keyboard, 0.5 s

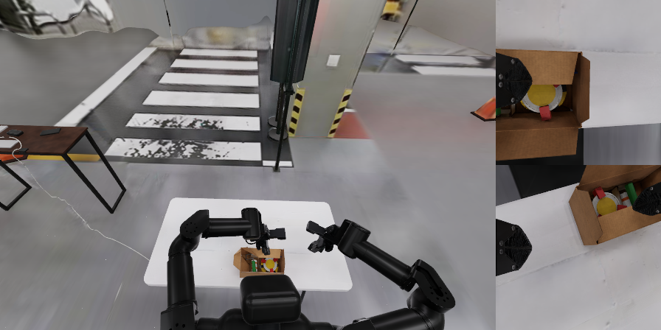R 351 1074 445, -28 95 12, 36 -1 93, 0. L 128 1131 446, 29 96 -6, -3 -5 -100, 0. Camera 1299, 1 71 70, 100 -2 0

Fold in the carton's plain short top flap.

R> a55 f23 s12 L> a45 r15 s3
